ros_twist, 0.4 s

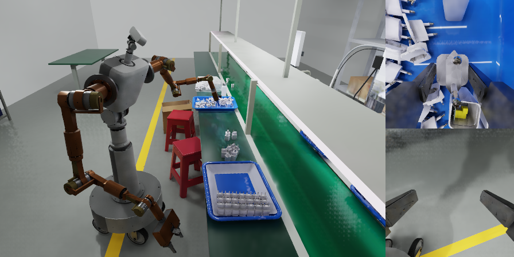R 605 -443 -189, 49 -2 -87, -1 -100 1, 84. L 498 954 40, 36 10 -93, 28 -96 0, 37. Base. Head 48 45. Camera 922 -1166 857, -28 85 -45, 95 31 0

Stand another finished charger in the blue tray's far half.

right_twist: {linear: {x: 0.000, y: 0.000, z: 0.000}, angular: {x: 0.00, y: 0.00, z: 0.00}}
right_gripper: {position: 0.084}
left_twist: {linear: {x: 0.004, y: -0.011, z: 0.043}, angular: {x: 0.00, y: 0.00, z: -0.02}}
left_gripper: {position: 0.048}
cmd_vel: {linear: {x: 0.000, y: 0.000}, angular: {z: 0.000}}
head: {pan: 0.00, tilt: 0.00}
